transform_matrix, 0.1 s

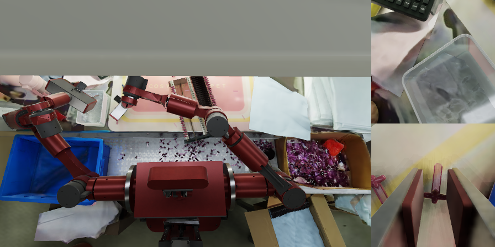R 416 282 169, 29 37 -88, 79 -62 0, 17. L 448 414 279, 58 -2 -81, -50 -80 -34, 92. Base. Camera 65 -20 1036, 28 -1 -96, -2 -100 0
right matrix: 0.544 0.787 0.291 0.416 0.696 -0.617 0.368 0.282 0.469 0.002 -0.883 0.169; gripper: 0.017
left matrix: 0.641 -0.499 0.582 0.448 -0.603 -0.798 -0.020 0.414 0.475 -0.338 -0.813 0.279; gripper: 0.092
base: 0.000 0.000 0.000

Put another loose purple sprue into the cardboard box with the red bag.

right matrix: 0.545 0.786 0.292 0.415 0.695 -0.618 0.367 0.277 0.469 0.003 -0.883 0.179; gripper: 0.000
left matrix: 0.640 -0.501 0.582 0.448 -0.604 -0.797 -0.021 0.414 0.474 -0.338 -0.813 0.279
base: 0.000 0.000 -0.001
